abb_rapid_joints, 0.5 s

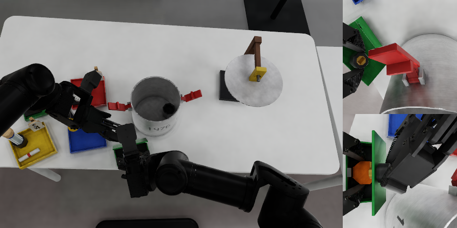R joints -37 -18 79 -94 -98 25 -70, 383 65 20, 44 10 -89, 23 -97 0, 43. L joints -65 31 -86 -53 121 71 -1, 419 80 83, -19 -63 -75, -11 -75 66, 28. Camera 168 21 962, 36 -9 -93, -2 -100 8
T_ROB_R: MoveAbsJ [-37.2,-17.6,78.9,-93.8,-98.2,25.2,-70.3], vmax, fine, tool0;
T_ROB_R: g_MoveTo 43.4;
T_ROB_L: MoveAbsJ [-64.5,30.9,-86.2,-53.1,120.9,71.0,-0.8], vmax, fine, tool0;
T_ROB_L: g_MoveTo 27.9;

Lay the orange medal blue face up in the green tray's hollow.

T_ROB_R: MoveAbsJ [-37.9,-18.5,77.8,-97.8,-100.6,26.0,-73.9], vmax, fine, tool0;
T_ROB_R: g_MoveTo 0.0;
T_ROB_L: g_MoveTo 0.0;
